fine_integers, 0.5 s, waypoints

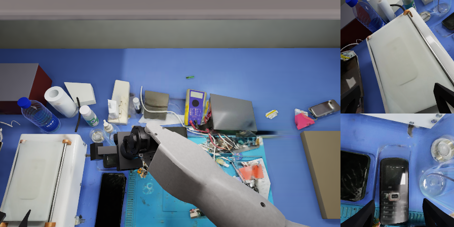R 538 174 55, 6 47 -88, 98 14 14, 58. L 379 391 187, 77 1 -64, -33 -84 -42, 89. Camera 357 22 743, 42 0 -91, 1 -100 0
53765,17421,5523,-18034,-21621,-5904,5816,37898,39054,18721,-25357,7261,-11864,8909

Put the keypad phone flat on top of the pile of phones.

53357,17635,1263,-18325,-21359,-5865,5696,37902,39068,18727,-25361,7243,-11866,8909
